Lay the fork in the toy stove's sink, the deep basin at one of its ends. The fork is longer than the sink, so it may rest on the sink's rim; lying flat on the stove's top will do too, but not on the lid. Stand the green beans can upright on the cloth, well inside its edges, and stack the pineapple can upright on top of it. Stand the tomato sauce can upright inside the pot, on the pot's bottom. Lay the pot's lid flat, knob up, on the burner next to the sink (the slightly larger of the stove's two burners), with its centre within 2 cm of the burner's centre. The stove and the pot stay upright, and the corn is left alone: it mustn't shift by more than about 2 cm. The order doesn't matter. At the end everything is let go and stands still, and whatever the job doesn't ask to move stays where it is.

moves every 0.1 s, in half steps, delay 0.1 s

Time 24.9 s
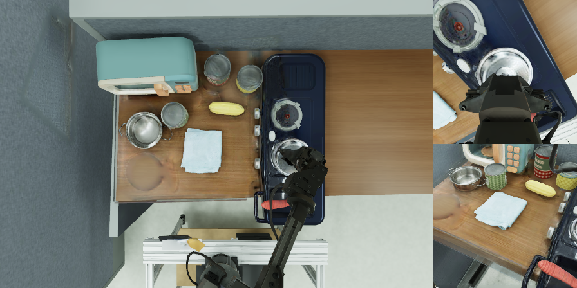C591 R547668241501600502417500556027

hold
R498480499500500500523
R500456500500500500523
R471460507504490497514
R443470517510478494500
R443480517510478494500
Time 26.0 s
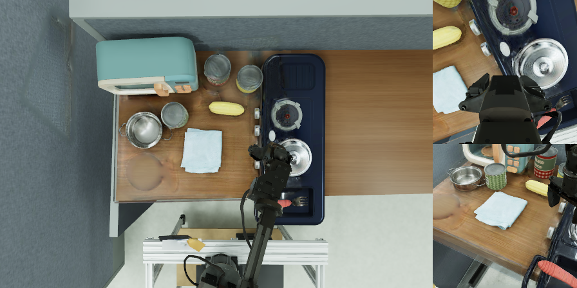C591 R527665245504599510407500536050

R432500514511474497500
R431500515510474498500
R428500516511474497500
R432500514511474497500
R429500514510474498500
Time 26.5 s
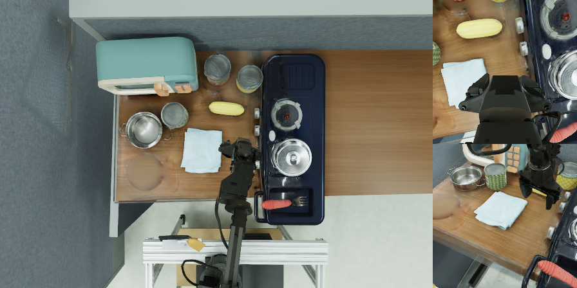C591 R510666249503598519401499517050

R428502516512474499500
R431502515512474499500
R429504510510474498500
R425504512510474498500
R427504513510474498500
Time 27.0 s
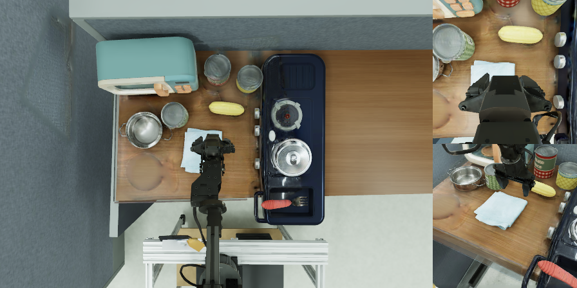C591 R496666252499596529400499499050

R429506514509476500500
R436508514509478500500
R445506514509482500500
R454500514509486500500
R467498512507488499500
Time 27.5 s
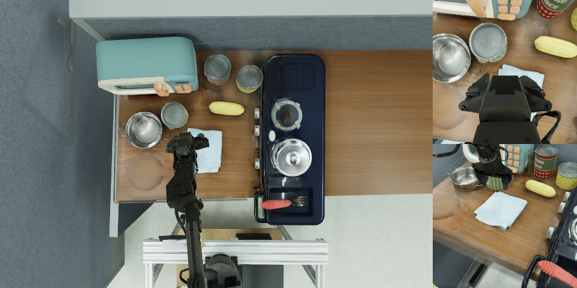C591 R480669254493594534402500482050

R477504513504492500500
R484508514504494500500
R486508513504494500500
R487508511
R487506511
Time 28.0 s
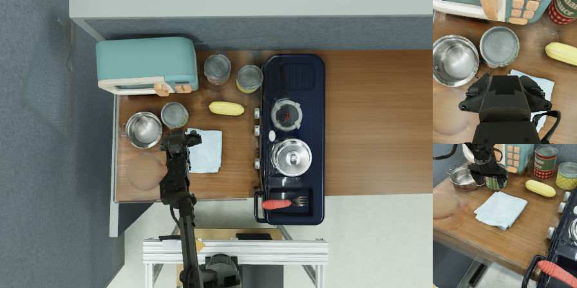C591 R477671256492593536402500479050

R486506513
R487506511503494499500
R490502510503494499500
R494496508
R494494506
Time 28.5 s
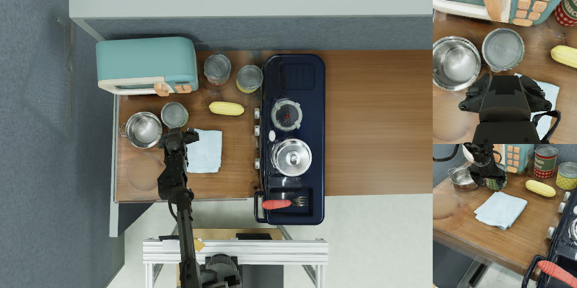C591 R476673257492593536402500478050

R494494506
R494494506
R494494506
R496496503
hold
hold
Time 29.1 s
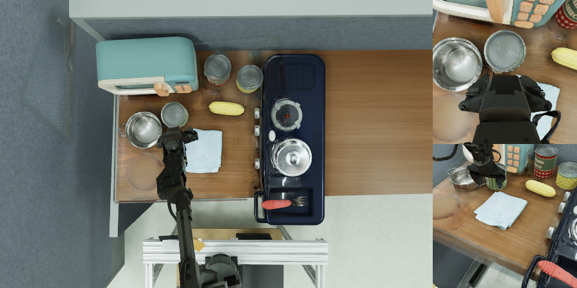C591 R475673258491593536403500477050

hold
R497500514
R495500527
R500502530500512500500
R506504528498522499500
R514504525497526501500
R518502525497528501500
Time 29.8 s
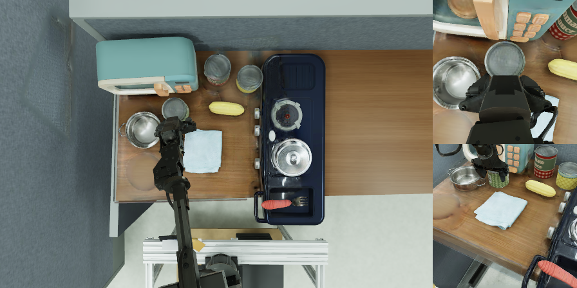C591 R474672266494591540401499487050

R518504514496518498500
R517504511496514498500
R516502513496516498500
R517504516498516499500
R514504508497512501500
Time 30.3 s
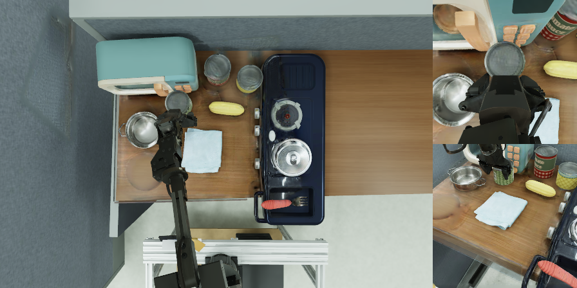C591 R476672269499592539400499499050

R514502508497510501500
R517502511498510499500
R520502513498510499500
R522502514498512499500
R519502510498510499500
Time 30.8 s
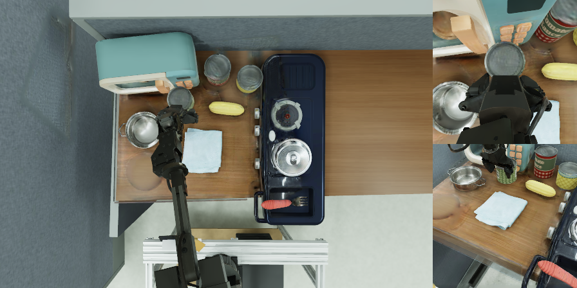C591 R477672271501592539400499504050

R515504506498506499500
R514502503
R514502503
R514502503
R515504501
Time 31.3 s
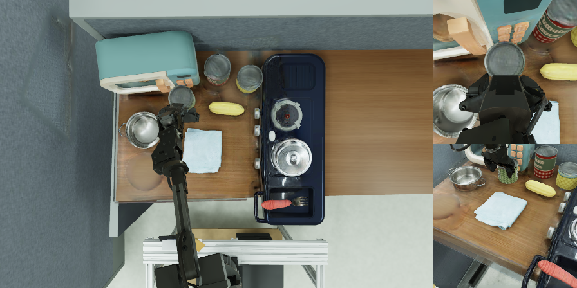C591 R477672272501592539400499505050

R512502502
R511502501
R508500502
R504500500
hold
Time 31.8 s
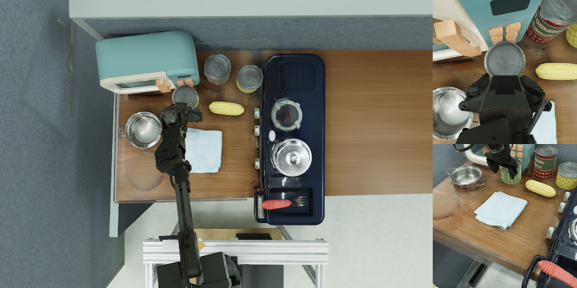C591 R480672272503593538400500508051

R495500497
R496500500
R496500500
R496500498
hold
R500488484486506509500
R502476467473510517500
R504466463469514515500
R505460464471516507500
R500472479484556514500
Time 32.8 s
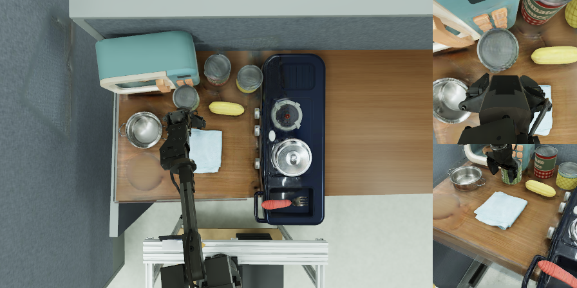C591 R481670265499598517401497516051

R497486494494596520500
R496494498499608520500
R496494498499608520500
R495496497497606519500
R495494497499608520500
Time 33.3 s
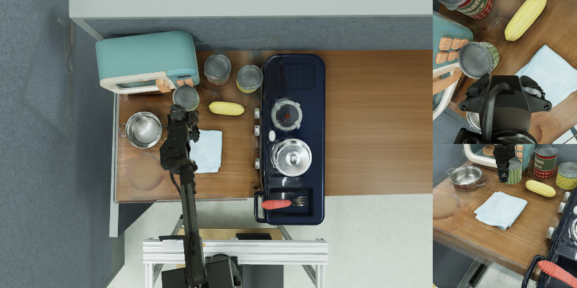C591 R482668265499599516460484591051

R495496497497608519500
R495496497497606519500
R496496495497606519500
R496496495497606519500
R496496495497608519500
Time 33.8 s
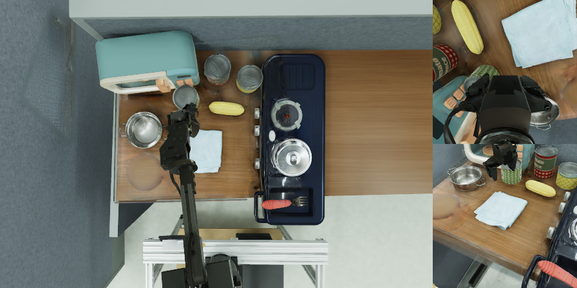C591 R482668264499599517559487580051

R496496495499608520500
R509476509501568514500
R522456523508528506500
R541442538514526508500
R553436549516534508500
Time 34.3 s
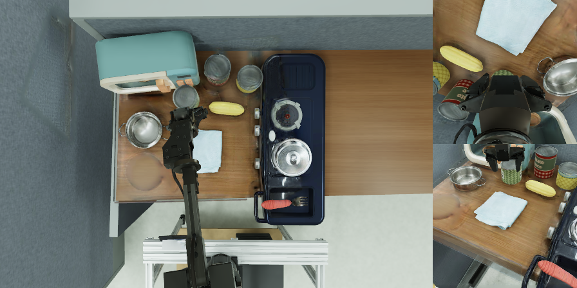C591 R485664267499598520592493538051

R557452551517534507500
R556470548519532508500
R534486529511520506500
R530514529509518505500
R532540533511520506500
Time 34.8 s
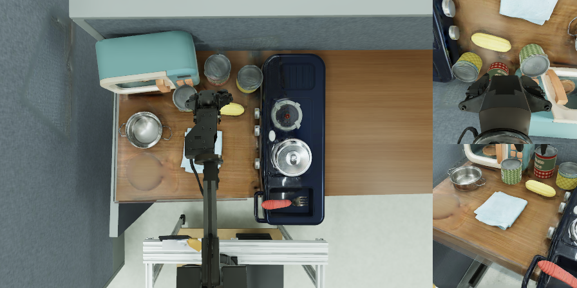C591 R497655278501594535599494511051

R529542527509518505500
R518550514503510504500
R503554506
R497558501
R496554498498502504500
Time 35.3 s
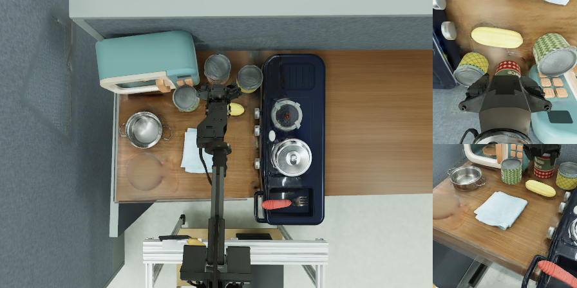C591 R502666283503592540600495503051

R496536495
R496528498
R497526501
R497526501
R496520503
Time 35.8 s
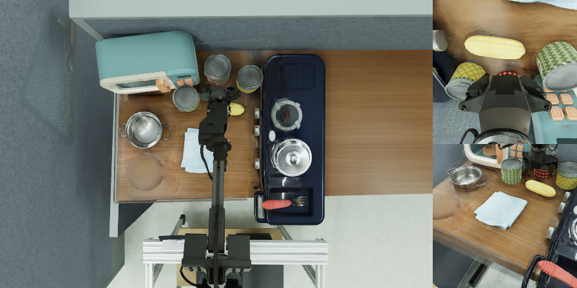C591 R502673284503592539600496502051

R495518502
R495516502
R496514503
R496512503
R496508503
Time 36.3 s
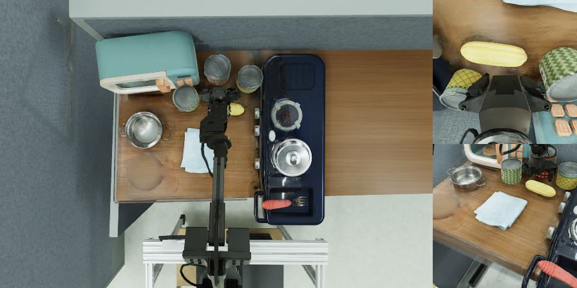C591 R502678284503592538600496502051

R494500503
R494498503
R495498502
R496498500
R496500500
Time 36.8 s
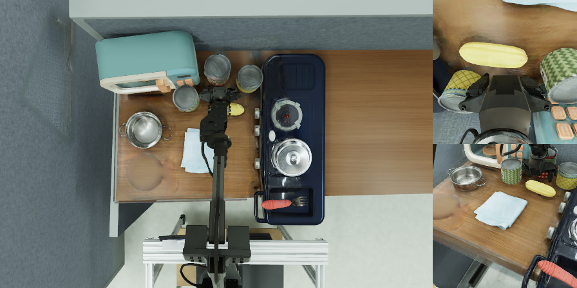C591 R502678284503592538600497502051

R496498503
hold
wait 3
R498508512
R498516526
R499520531
